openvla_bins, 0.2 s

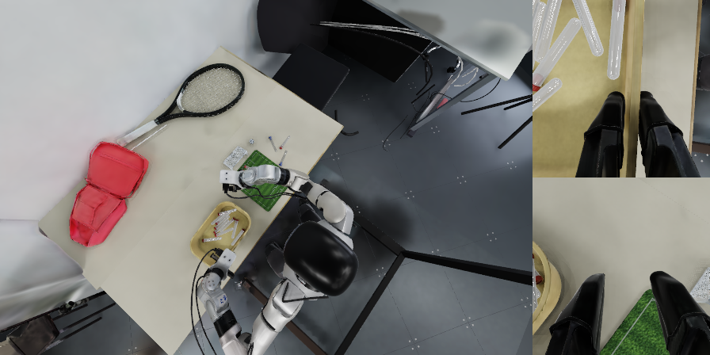R -157 27 800, -72 17 67, -1 -97 23, 34. L -141 299 781, 24 -29 93, 83 55 -4, 5. Camera 880, 0 -24 -97

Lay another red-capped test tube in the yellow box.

135 101 136 127 142 182 112 128 128 128 128 128 128 0
